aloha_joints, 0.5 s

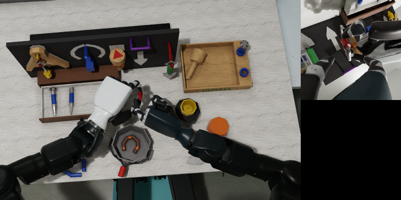R joints -48 -32 55 -14 -112 -4 6, 486 22 181, 86 42 -29, -26 86 44, 58, tips -5 53 202, 1 123 199, -12 80 139, -35 88 135, -57 99 133. L joints -63 42 -77 -7 10 21 19, 514 33 135, 18 -68 -71, 85 -25 46, 15, tips -15 90 186, -7 159 172, 5 111 123, 28 117 119, 51 127 115. Camera 150 28 1231, 30 -2 -95, -6 -100 0
[-1.093, 0.729, -1.337, -0.122, 0.181, 0.365, 0.331, 0.16, -0.015, 0.090, 0.186, -0.007, 0.159, 0.172, 0.005, 0.111, 0.123, 0.028, 0.117, 0.119, 0.051, 0.127, 0.115, -0.837, -0.557, 0.965, -0.251, -1.953, -0.075, 0.100, 0.61, -0.005, 0.053, 0.202, 0.001, 0.123, 0.199, -0.012, 0.080, 0.139, -0.035, 0.088, 0.135, -0.057, 0.099, 0.133]

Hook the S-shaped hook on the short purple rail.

[-1.093, 0.729, -1.337, -0.122, 0.181, 0.366, 0.331, 0.00, -0.015, 0.090, 0.186, -0.007, 0.159, 0.172, 0.005, 0.111, 0.123, 0.028, 0.117, 0.119, 0.051, 0.127, 0.115, -0.817, -0.504, 0.998, -0.109, -2.018, -0.013, 0.013, 0.37, -0.005, 0.059, 0.201, 0.001, 0.119, 0.199, -0.012, 0.080, 0.139, -0.035, 0.088, 0.135, -0.057, 0.099, 0.133]
